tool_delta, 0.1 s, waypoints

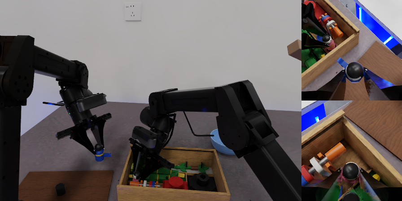R -36 430 474, -44 80 -41, -68 -1 73, 23. L -152 349 493, 47 77 -44, -68 0 -73, 23. Camera 478, 0 38 93, 100 0 0

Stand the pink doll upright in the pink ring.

R495502506499501499490 L501500500500500500489
